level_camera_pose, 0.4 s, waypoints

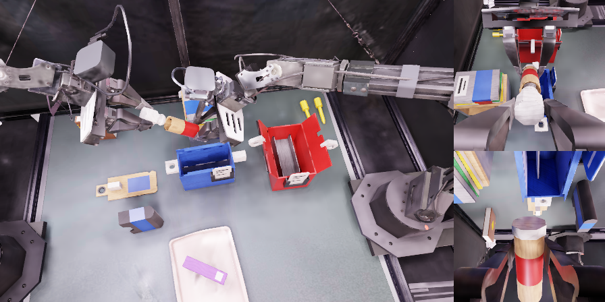R -66 534 309, -71 70 -10, 14 -1 -99, 29. L -152 459 298, 75 65 11, 14 0 -99, 28. Camera 732, 0 90 44, 100 0 0
R484633327429570490514499401029 L462615324575565511514500401028

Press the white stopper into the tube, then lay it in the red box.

R484633327429570490514499401018 L464617324575566511514500401016
